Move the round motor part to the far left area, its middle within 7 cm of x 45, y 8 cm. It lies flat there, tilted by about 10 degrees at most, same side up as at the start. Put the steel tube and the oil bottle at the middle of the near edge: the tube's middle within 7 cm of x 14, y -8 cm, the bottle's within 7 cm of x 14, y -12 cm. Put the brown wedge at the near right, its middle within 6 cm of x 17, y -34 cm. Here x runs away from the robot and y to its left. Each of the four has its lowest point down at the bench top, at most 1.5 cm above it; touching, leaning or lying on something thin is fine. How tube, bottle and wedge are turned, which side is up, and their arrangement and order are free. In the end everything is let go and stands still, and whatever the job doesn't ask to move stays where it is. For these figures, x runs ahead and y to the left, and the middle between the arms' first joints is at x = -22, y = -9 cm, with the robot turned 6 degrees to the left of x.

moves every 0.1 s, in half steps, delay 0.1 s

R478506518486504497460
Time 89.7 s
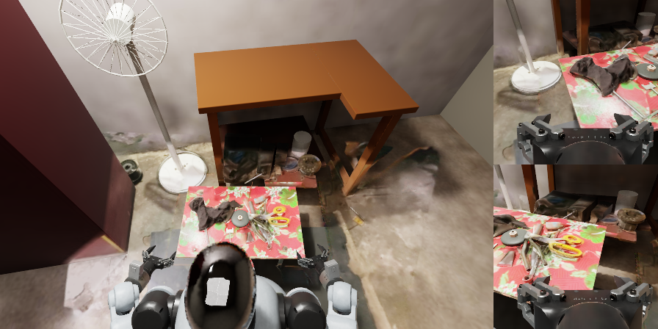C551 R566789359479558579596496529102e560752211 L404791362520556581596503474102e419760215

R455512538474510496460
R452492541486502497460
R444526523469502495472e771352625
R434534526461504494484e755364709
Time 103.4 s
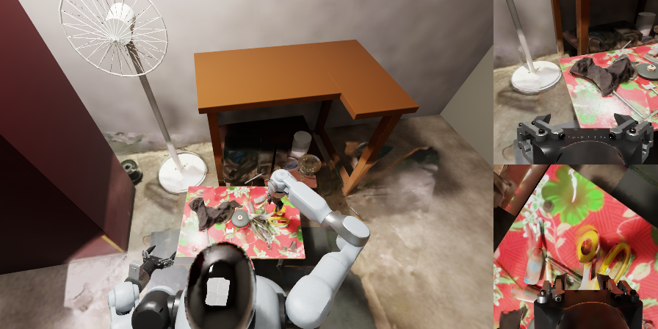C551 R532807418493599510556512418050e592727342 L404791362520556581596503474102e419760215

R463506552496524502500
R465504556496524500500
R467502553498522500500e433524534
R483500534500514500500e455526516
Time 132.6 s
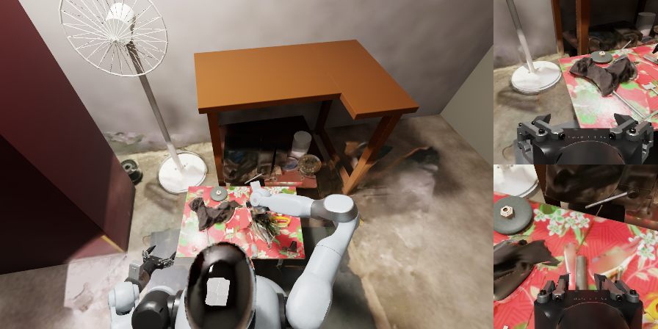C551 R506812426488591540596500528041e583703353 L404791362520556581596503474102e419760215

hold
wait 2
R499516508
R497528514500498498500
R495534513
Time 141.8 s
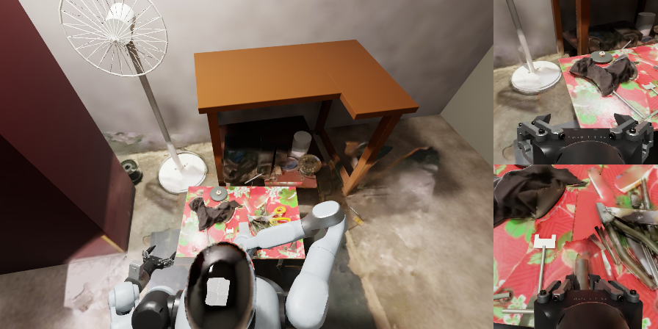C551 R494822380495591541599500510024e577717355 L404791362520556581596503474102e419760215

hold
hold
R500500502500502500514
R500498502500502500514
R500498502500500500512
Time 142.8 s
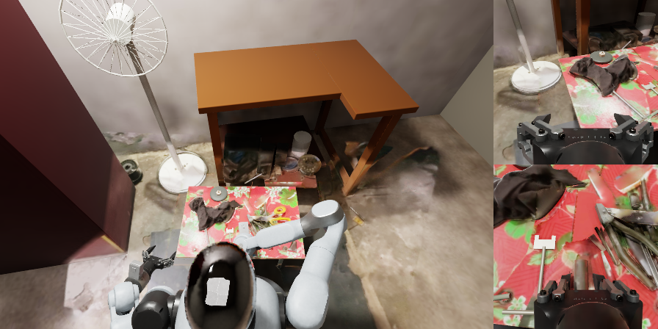C551 R494821379496591540600500510036e577715355 L404791362520556581596503474102e419760215

R498386460
R498386460
R496430478
R496472496e496476502
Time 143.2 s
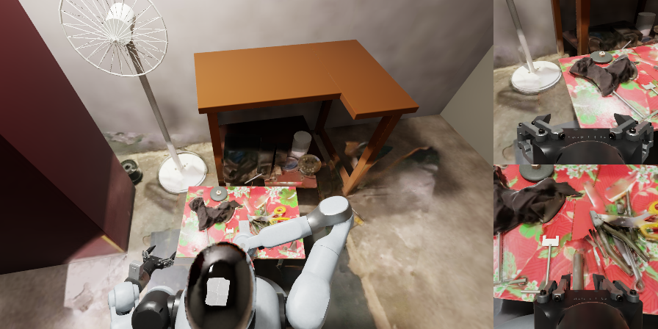C551 R494802372496591540600500510036e580706354 L404791362520556581596503474102e419760215

Re494488505
hold
hold
hold
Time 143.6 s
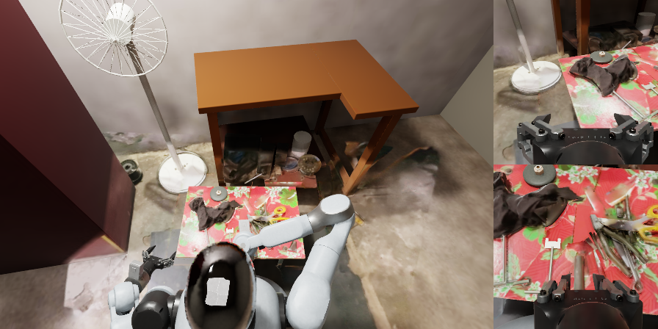C551 R494800372496591541600500510036e580704355 L404791362520556581596503474102e419760215

hold
hold
hold
hold
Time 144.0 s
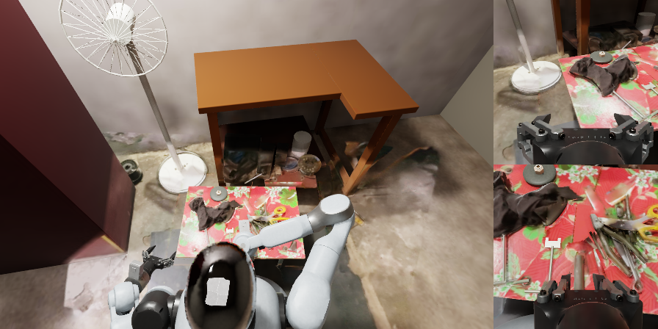C551 R494800371496591541599500510036e580704355 L404791362520556581596503474102e419760215

hold
hold
hold
hold
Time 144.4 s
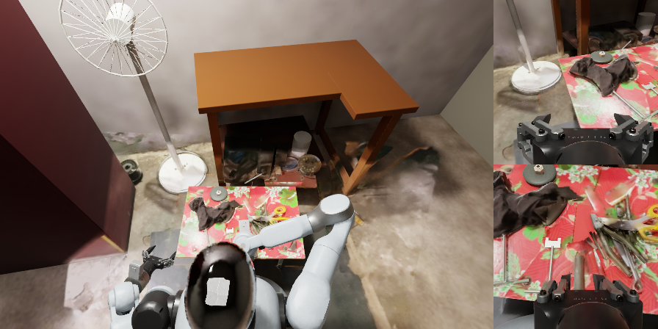C551 R494800371496591541599500510036e580704355 L404791362520556581596503474102e419760215

hold
hold
hold
hold
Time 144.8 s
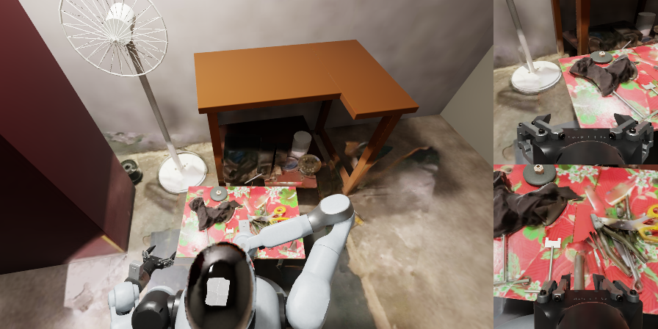C551 R494800371496591541599500510036e580704355 L404791362520556581596503474102e419760215

done
